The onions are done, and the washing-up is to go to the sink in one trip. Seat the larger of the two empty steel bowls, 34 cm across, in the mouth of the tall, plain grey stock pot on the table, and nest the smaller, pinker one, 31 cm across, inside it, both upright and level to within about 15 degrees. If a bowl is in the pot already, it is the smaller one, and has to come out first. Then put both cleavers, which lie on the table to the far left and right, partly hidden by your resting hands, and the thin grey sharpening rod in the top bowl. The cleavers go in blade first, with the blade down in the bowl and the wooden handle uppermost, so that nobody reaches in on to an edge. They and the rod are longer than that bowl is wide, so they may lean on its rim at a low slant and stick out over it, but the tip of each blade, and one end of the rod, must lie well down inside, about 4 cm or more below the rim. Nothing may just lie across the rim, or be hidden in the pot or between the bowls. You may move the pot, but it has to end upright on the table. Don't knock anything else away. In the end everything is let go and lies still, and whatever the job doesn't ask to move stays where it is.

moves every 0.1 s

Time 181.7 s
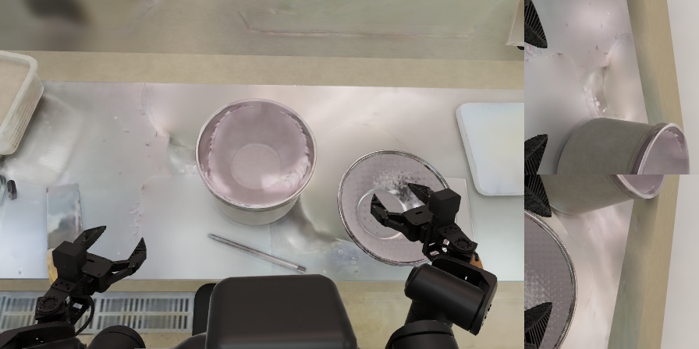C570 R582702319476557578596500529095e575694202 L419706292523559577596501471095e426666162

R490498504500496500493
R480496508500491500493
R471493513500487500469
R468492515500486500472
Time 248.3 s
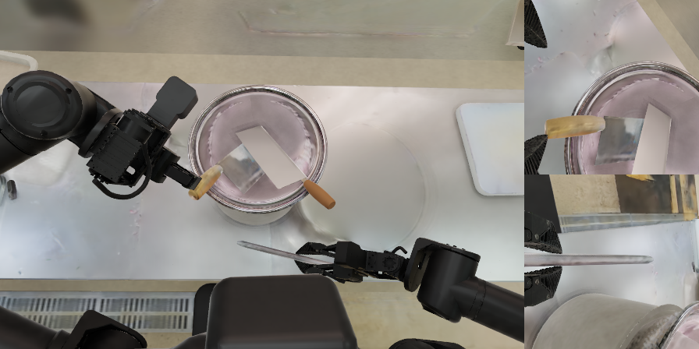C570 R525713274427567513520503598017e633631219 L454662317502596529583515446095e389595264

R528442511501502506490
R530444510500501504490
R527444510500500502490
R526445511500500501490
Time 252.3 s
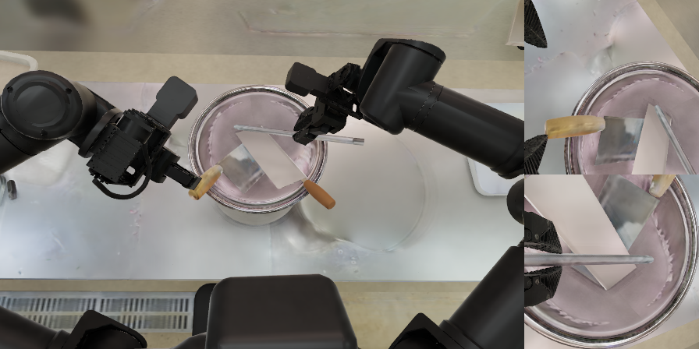C570 R521683346463592508522500598017e598604283 L454662317502596529583515446095e389595264

R498499502
R500499501
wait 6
R498508502500501499490
R496517504499502497490
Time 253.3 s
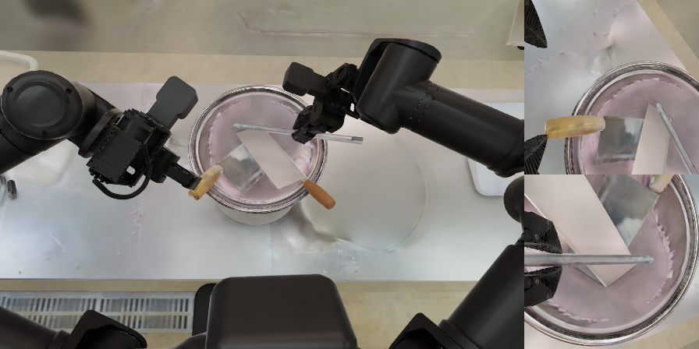C570 R521684347465593510523498597017e596604284 L454662317502596529583515446095e389595264

R493523501498501496490
R492523499498500495490
R495513499498500497517
R497505499499500499517
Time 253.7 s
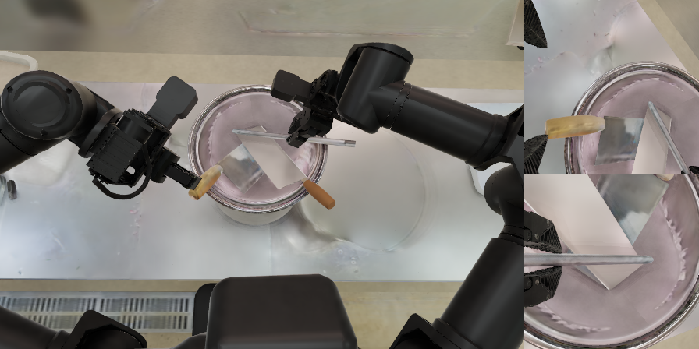C570 R519691347469595508523499597017e591606288 L454662317502596529583515446095e389595264

R500501499500500500515
R500501498499500500507
R502490497
R505479498
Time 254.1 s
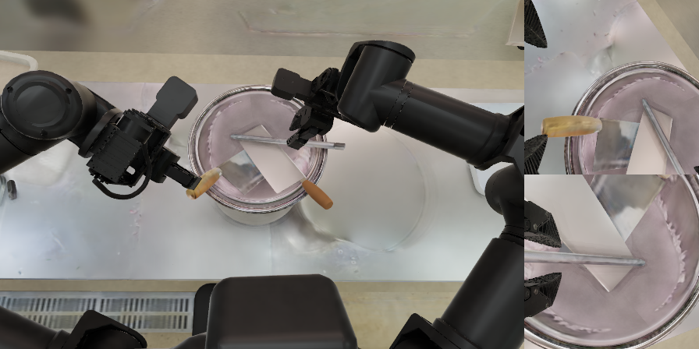C570 R519688347469595508523500597032e592604287 L454662317502596529583515446095e389595264

R512471499500500500513
R519468500501500500513
R531466503501500500535
R539465503500501500528
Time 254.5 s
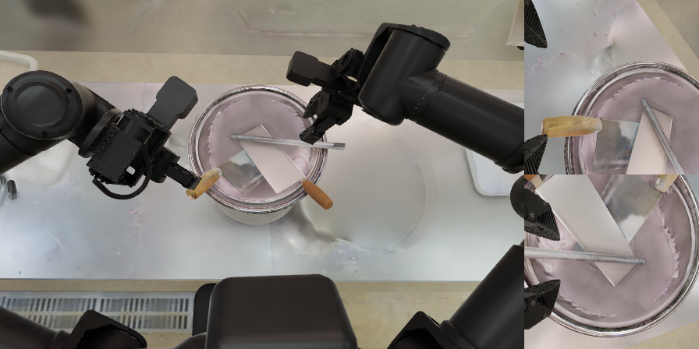C570 R528675347469595507522500597056e596598282 L454662317502596529583515446095e389595264

R544464505501501500540
R544463504501501500532
R528477503500501500522
R511492502500501500511
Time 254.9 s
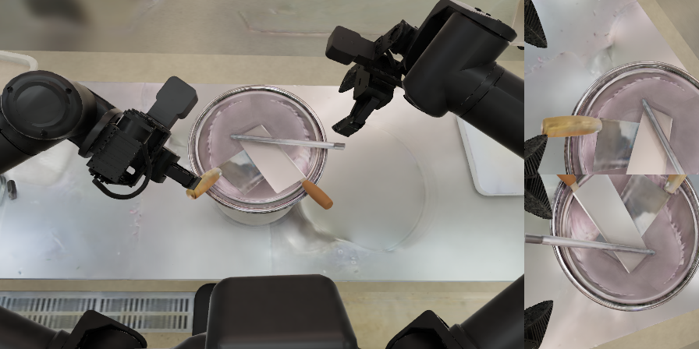C570 R540664349469595508523499597093e602594276 L454662317502596529583515446095e389595264

R501502499
R501502499
R500502499
R500502499
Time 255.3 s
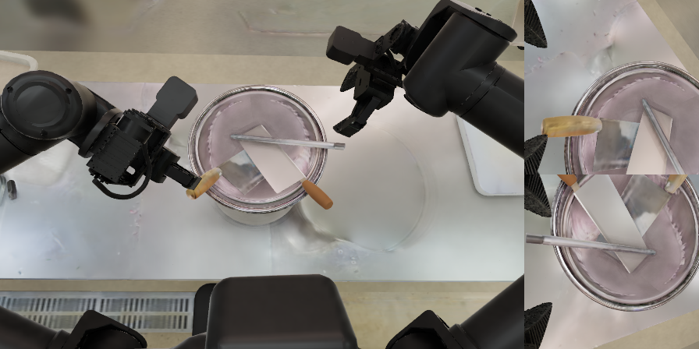C570 R541664349469595508523499597095e602593276 L454662317502596529583515446095e389595264

hold
hold
hold
hold
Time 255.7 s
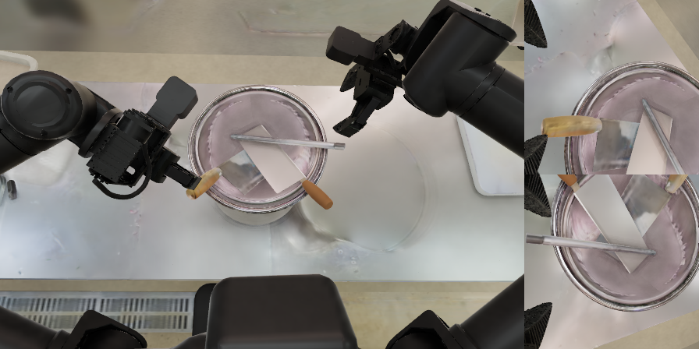C570 R541664349469595508523500597095e602593276 L454662317502596529583515446095e389595264

hold
hold
hold
hold
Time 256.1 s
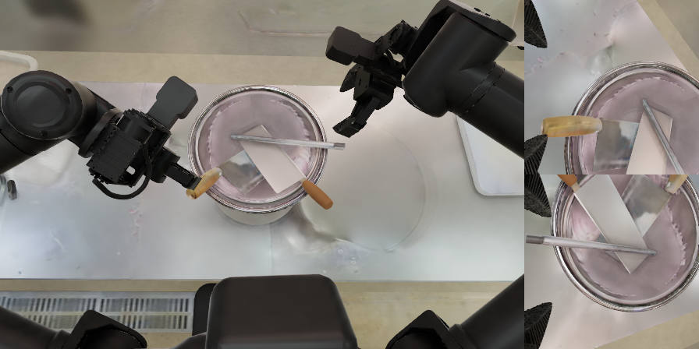C570 R541664349469595508523500597095e602593276 L454662317502596529583515446095e389595264

done
